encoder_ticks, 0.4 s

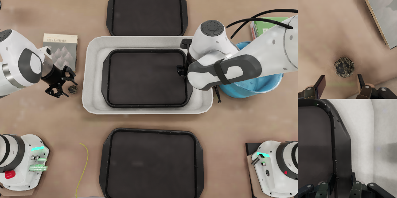R joints 52 21 -8 -135 9 155 37, 364 -178 27, -1 -1 -100, 3 -100 1, 35. L joints -34 2 7 -164 -46 158 -42, 282 371 40, -13 -23 -96, 88 -48 0, 62. Camera 1 3 860, 28 1 -96, 2 -100 0
2637,2284,1959,510,2145,3811,2464,35,1661,2069,2130,178,1520,3850,1566,62

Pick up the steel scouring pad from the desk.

2633,2293,1961,505,2150,3831,2458,0,1655,2116,2117,199,1478,3880,1594,62
